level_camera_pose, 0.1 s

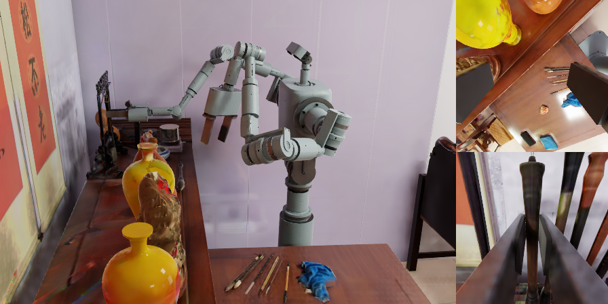R -539 531 1966, -99 1 -11, -11 -5 99, 14. L -48 475 1435, -28 96 -4, 57 20 79, 88. Camera 1059, 0 34 94, 100 0 0
R365633741401501489489495599014 L488619609472596496557520579088

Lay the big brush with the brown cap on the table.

R366633741401501489489495599000
